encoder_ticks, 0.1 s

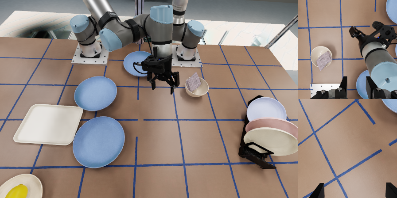R joints 128 -71 98 -142 -101 68, 496 118 222, 44 11 -89, -47 -82 -33, 89. L joints -102 -88 -59 -120 92 -11, 395 162 570, 4 2 -100, -1 -100 -2, 31. Camera 813 17 707, -50 6 -87, 2 100 6
3502,1239,3160,435,900,2827,89,887,1045,1381,678,3089,1920,31

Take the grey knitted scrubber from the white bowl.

3623,1307,3188,262,860,3006,89,887,1045,1381,678,3089,1920,31
